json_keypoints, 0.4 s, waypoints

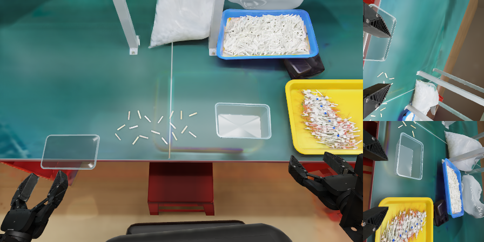R 300 -313 171, 73 15 -67, 12 -99 -9, 87. L 257 357 169, 94 -10 -34, 2 -94 34, 89. Camera 148 2 847, 35 2 -94, 1 -100 -2
{"right": {"points": [213.2, -331.1, 251.9, 293.6, -259.5, 176.5, 307.0, -365.6, 166.5]}, "left": {"points": [145.0, 369.0, 209.1, 258.4, 305.5, 187.5, 256.4, 407.8, 150.3]}}

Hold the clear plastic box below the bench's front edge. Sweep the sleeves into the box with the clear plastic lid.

{"right": {"points": [271.6, -298.8, 216.9, 352.2, -244.7, 136.6, 353.5, -320.3, 123.6]}, "left": {"points": [131.5, 357.0, 131.9, 256.4, 335.2, 141.8, 243.4, 397.6, 87.2]}}
